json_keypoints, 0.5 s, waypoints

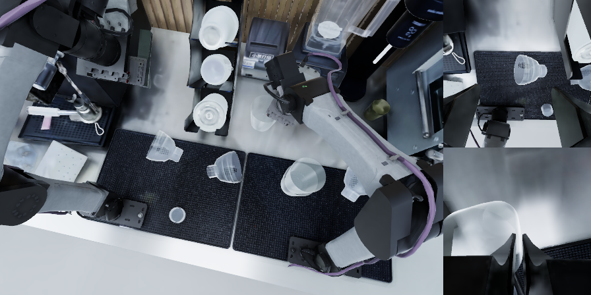R 356 -113 112, 47 -8 -88, -30 -95 -8, 7. L 277 249 300, 45 -1 -89, 0 -100 1, 87. Camera 17 -15 740, 31 7 -95, 21 -98 0
{"right": {"points": [298.8, -103.3, 217.1, 359.8, -99.5, 112.9, 351.6, -125.6, 110.7]}, "left": {"points": [222.3, 249.6, 407.1, 276.9, 195.3, 300.7, 276.6, 302.3, 299.8]}}

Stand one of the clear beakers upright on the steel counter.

{"right": {"points": [297.6, -103.3, 204.5, 357.7, -106.9, 100.2, 351.5, -125.9, 99.2]}}
